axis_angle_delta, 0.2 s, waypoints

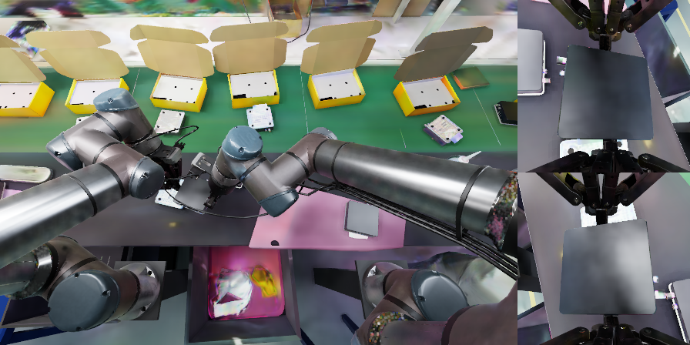R 261 148 95, -12 37 -92, 89 -37 -26, 0. L 296 267 97, -34 -18 -92, -90 36 26, 0. Camera 72 5 750, 39 0 -92, 0 -100 0

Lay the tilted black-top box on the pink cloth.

right position: -0.5 -2.0 0.1; rotation: 0.49 0.02 0.87 1.0; gripper: 0.0
left position: -1.0 -2.8 -0.1; rotation: -0.67 0.31 0.68 1.3; gripper: 0.0
